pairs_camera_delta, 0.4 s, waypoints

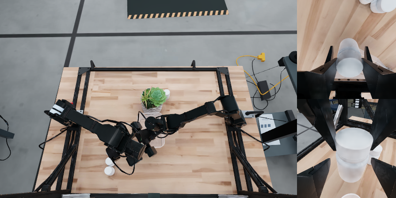R -79 236 905, -77 60 20, -51 -78 37, 67. L -82 219 864, 18 33 93, -51 -77 37, 37. Camera 1045, -1 -42 -91

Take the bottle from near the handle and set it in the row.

R: position x=+34 y=-12 z=+7 rotation rx=+0.1 ry=+1.7 rz=+4.2 grip=+1 | L: position x=-28 y=+4 z=+6 rotation rx=-0.1 ry=-2.9 rz=-5.8 grip=-11
